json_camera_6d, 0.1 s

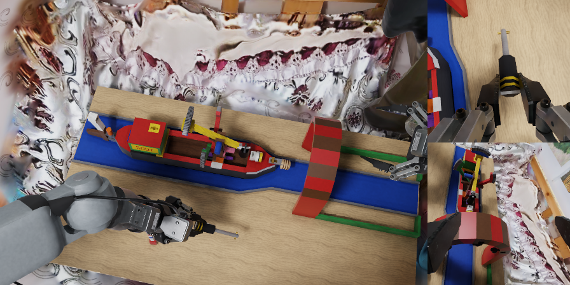R 281 -18 903, -72 -24 65, 28 -96 -5, 91. L -28 177 1063, 60 25 76, -30 95 -8, 19. Camera 1290, 0 -40 -92
{"right": {"position": [0.281, -0.018, 0.903], "rotation": [-0.636, -0.147, -0.758, 0.280, -0.959, -0.049], "gripper": 0.091}, "left": {"position": [-0.028, 0.177, 1.063], "rotation": [0.742, 0.179, -0.647, -0.299, 0.951, -0.079], "gripper": 0.019}}

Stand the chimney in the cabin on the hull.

{"right": {"position": [0.281, -0.018, 0.903], "rotation": [-0.636, -0.147, -0.758, 0.280, -0.959, -0.048], "gripper": 0.091}, "left": {"position": [-0.041, 0.138, 1.055], "rotation": [0.729, 0.333, -0.598, -0.417, 0.909, -0.003], "gripper": 0.000}}
